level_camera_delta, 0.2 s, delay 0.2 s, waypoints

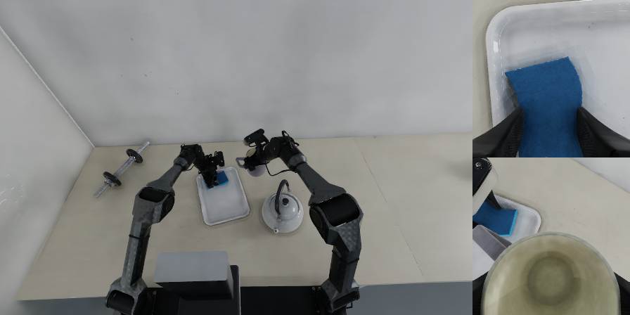R 59 705 551, -30 86 42, 81 0 58, 88. L -122 860 565, 30 95 7, 17 1 -98, 49. Camera 887, -2 78 62, 100 3 0

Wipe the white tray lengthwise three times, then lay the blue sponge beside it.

R501500500500500500458 L504498465500500501499
